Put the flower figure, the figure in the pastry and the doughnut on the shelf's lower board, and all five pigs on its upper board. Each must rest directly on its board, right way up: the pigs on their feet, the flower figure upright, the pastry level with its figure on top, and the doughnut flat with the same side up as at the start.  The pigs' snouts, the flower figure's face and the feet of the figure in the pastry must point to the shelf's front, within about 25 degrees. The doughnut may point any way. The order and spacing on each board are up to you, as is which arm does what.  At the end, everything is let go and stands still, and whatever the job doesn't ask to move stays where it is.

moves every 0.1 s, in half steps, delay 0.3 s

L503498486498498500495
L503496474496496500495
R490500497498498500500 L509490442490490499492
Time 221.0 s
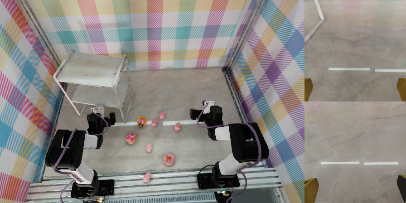C556 R568728387484549586599509513093 L426727379493544589600500508092

R480498497494496498500 L519476419488486499494
R448494491486492495500 L543468406486484499492
R422486490480488493500 L560474403480482499495
R390468492475484489495 L590486405474486501492
R376460491469486484495 L604492406472486502494
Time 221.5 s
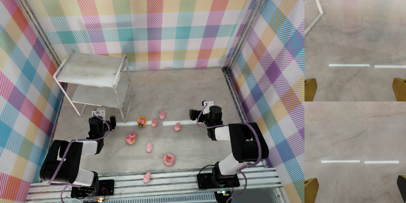C556 R563731385481555581598509517093 L434722368494547588600499508080

R363466478459486482495 L613484414478488505492
R364478462451490477500 L611476418486486503495
R371492449445492473500 L601490410488486505492
R375508439442494467500 L596506401490486507494
R384506423442496465500 L588516399496486508492
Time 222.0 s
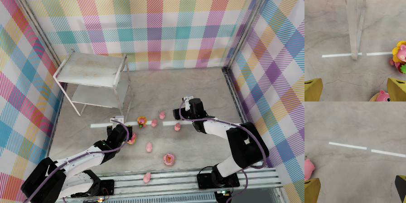C556 R530721384471569567593506535088 L466719349503559581600499498067

R391496414444498465500 L582520402502484506495
R400484398450500467495 L564522424506482502500
R406480388454502467495 L549522445508482500500
R413498379458498466500 L521516477510482501500
R415514377460494464500 L506510500512484501500
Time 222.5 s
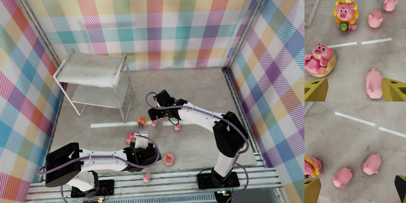C556 R497715372475588541589505545085 L490726327505565576600501493058

R423544383462486464500 L495498512512488503500
R428564392464480464500 L495488512512492503500
R447574411470480468500 L497482510512494503500
R460572428473482474500 L497480510512496503500
R485556449481488479500 L497482510510496503500
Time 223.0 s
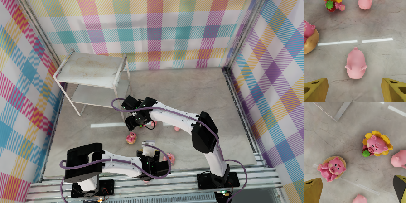C556 R474717354482596523584503554084 L492731325501565576600500498058

R498538468487492485500 L497482510510496505500
R507520480491496489500 L498484508508498504500
R509510486494498492500 L496490506506498504500
R509506488494498492500 L492498502504500504500
R509506488494498492500 L494500500
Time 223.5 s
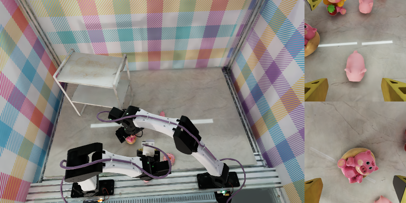C556 R467728346489599512580501560084 L493728326500562578600499500058

R509506488494498492500
R509508488494498492500 L498504498
R509510488496498492500 L498504498
R507508490496498494500
R504502492
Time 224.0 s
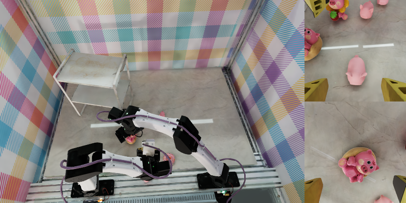C556 R467728345490599511580501560084 L492728327499561579600501500058

hold
hold
hold
hold
hold
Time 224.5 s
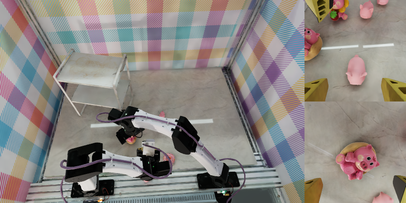C556 R469729344493599509580500561084 L492728326499561579600501500058

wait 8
R496508504502498502500
R494518506502496502500
R489536509502494502500
R489556509500492500500
R491566510
R495576510
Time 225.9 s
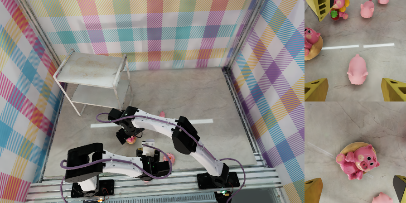C556 R468730344492599510578500562084 L492728326499561579600501500058

R499570510
R499562510
R499548510
R501542510
R504538508500502498493
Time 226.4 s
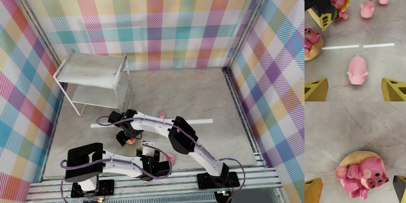C556 R467737344492599509576500565084 L492728326499561579600501500058

R506534508500502498493
R508532506498502498496
R508532506
R508530506
R508528506
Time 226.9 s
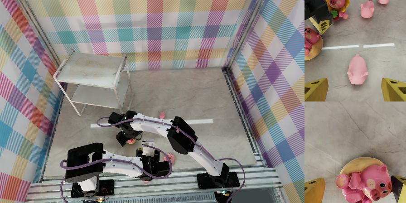C556 R466739345491599510576501565077 L492728326499561579600501500058

R508526504498502496495
R506516504500502498495
R504508504500502498493
R502500506502502500495
R502498504502502500472
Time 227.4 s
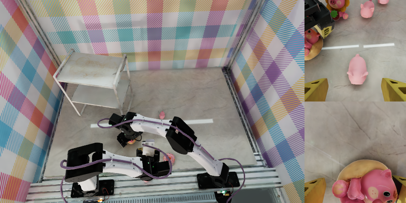C556 R467743344492599509576500565073 L492728326499561579600501500058

R502498504502502500475
R504498504500502500485
R504500504500500500485
R510488499500502498485
R518478493
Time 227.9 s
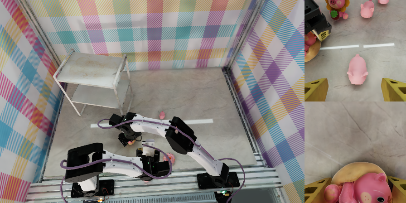C556 R466743345492599509576500565060 L492728326499561579600501500058

R544448499494512496490
R568416506490522491490
R603384528487534489490
R628356545484542491490
R647356550494534502490
R660372545502524506490
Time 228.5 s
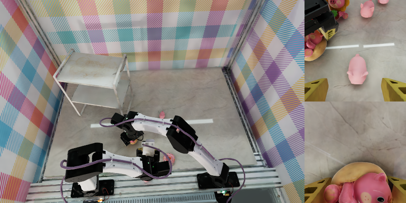C556 R474741346498600506580498559060 L492728326499561579600501500058

R669410518508504508490
R656440507515486513490
R649460492517472515490 L502510508
R641462488517464517490 L503522516
R635474484517460519490 L504538530
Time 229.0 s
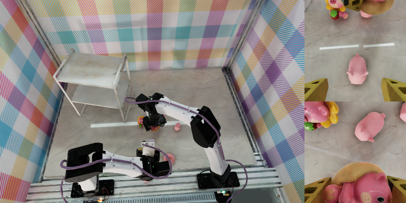C556 R509726355502600503590497544060 L492728326499561579600501500058

R631490477515460517490 L508546541
R620518475513462515490 L509542545
R605538478511464513490 L514536541
R575542488511468513490 L516526531
R552536499513472513490 L515520523
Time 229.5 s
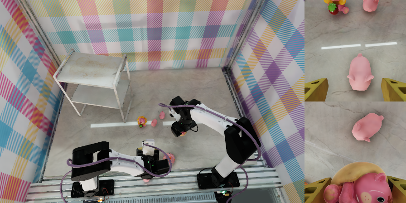C556 R546729347498600504583499556060 L491737331497562578600504501058

R515528513515476513490 L513514515
R495526522517480513490 L509510513
R481518525517486513490 L505504510500500498493
R481516523513490511490 L503500510500500498493
R483506519510494509490 L502500508500500500490
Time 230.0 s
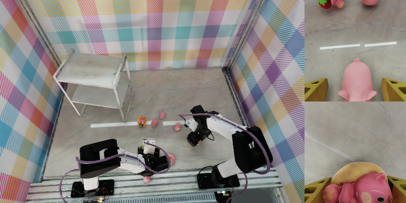C556 R558740343496600503577501564060 L493741333499562579600503499058

R485498515508496508490 L500498508500498500493
R487494511506496506490 L500498508500498500490
R488494507504496506490 L500500508500498500493
R488494507504496506490 L502498504500500500471
R488494507504496506490 L502498502500500500474
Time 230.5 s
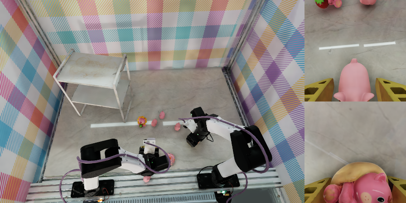C556 R557743345494600507575500566060 L493741334499562579600502500042

R490494507504498506490 L504498500500500498486
R492494504 L502500500500500498493
R496496502 L502484502500500498493
R498496500 L500472502500500498493
R500496500 L489432511
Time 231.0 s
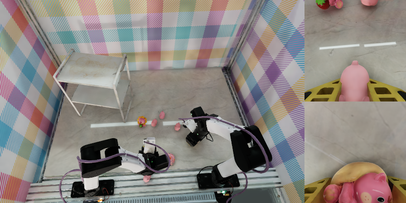C556 R556743346491599509574500567060 L493741334499562579600503500021

R500496500 L481392519
R500496500 L460350536500498496490
R500496500 L443332545
R500496500 L419336547
L405348543495502510490
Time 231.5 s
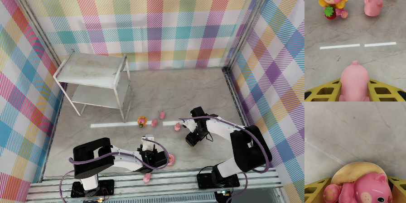C556 R556743346491599509574501567060 L489727339500562579600498502021

L402354536495506512490
R500496502 L404354531495508512490
R500496502 L403352522497512510490
R500496502 L405350519498514508490
R500496504 L403352517500516508490
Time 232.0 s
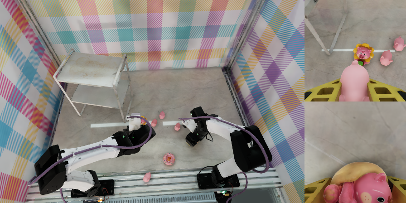C556 R556743346491599509574501567060 L473699350496561579600498507021

L405354515500516506490
L405360517500516506490
L407360519502516504490
L408370533502518504490
L413384547502520504490
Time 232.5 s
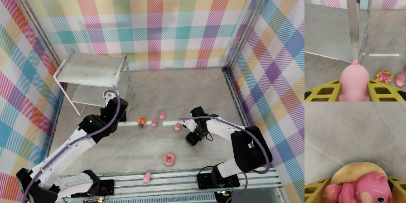C556 R556742346491599509574501567060 L451670359493560580600500508021

L420414574500526504490
L427432590500530502490
L434452606502536502490
L441460619506540500490
L453478620508542500490
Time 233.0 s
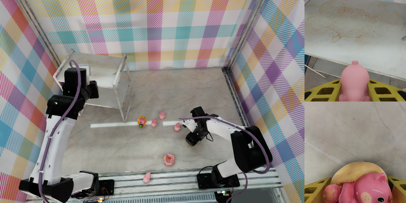C556 R556742346491599509574501567060 L425648373489559580599503511021

L461488616510542501490
L483502587510536501490
L498508566510530499490
L514514541506524496490
L516514533502518494490
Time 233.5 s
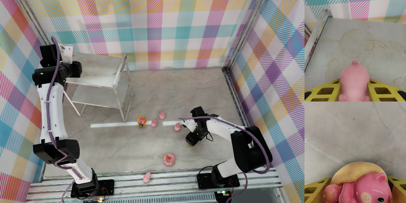C556 R556742346490599510574501567060 L407651398500562579600503498021

L512508527504512496490
L511502521506508496490
L511494513506508496490
L511494513506506496490
L511494511506506496490
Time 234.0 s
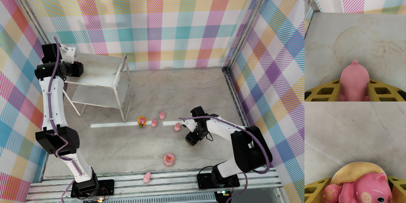C556 R556742346490599510574501567060 L407658403506565575600501491021

L511494511506506496490
L511494513506506496490
L511494511506506496490
L509494511506506496490
L508494508504504498490
L506494506
L502496504
L502496500
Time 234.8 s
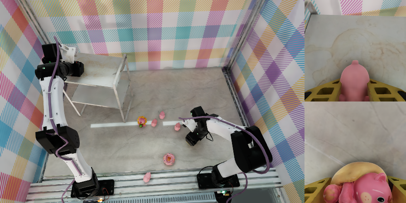C556 R556742346490599510574501567060 L408658404509564576599500488021

L502496500
L502496500
L502496500
L500496500
L498496500
L498496500
L500496500
L500496500
L498496500
L498496500
L498496500
L500496500
L498496500
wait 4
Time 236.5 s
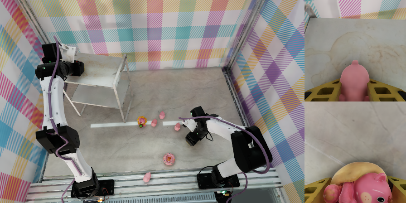C556 R556742346490599510574501567060 L408658404509563577599500488021

hold
R500502498500504500490 L500502498500500500514
R500502498498508500490 L500500498500500500512
R500502496498512500490 L500502498500500500528
R500500496498518500490 L500502498500500500519
R502502496498520500490 L500488498504500500511
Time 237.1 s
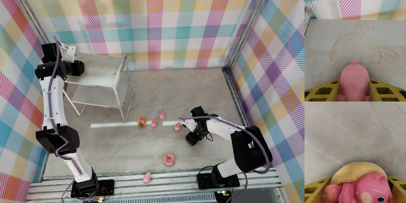C556 R556742346490599510574501567060 L408658404509563577599500488032

R502502494500522500490 L500474498510500503500
R502502494500520498490 L500442500522500505500
R502502494500520498490 L502412500534500508500
R502500494500516498490 L509404486532504508500
R502500494500510498490 L516400471526506505500
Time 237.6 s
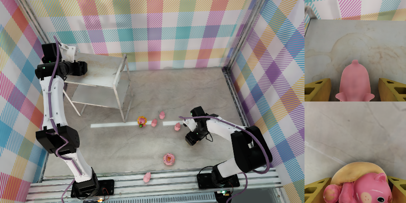C556 R556742346491599510581501559060 L408656405509561579599501488052

R500500494500506498490 L542414432518516503500
R500502494 L566426402514526499500
R500500494 L596456361506540496500
R500500494 L617484338502550494500
R498500494 L631516339498558494500
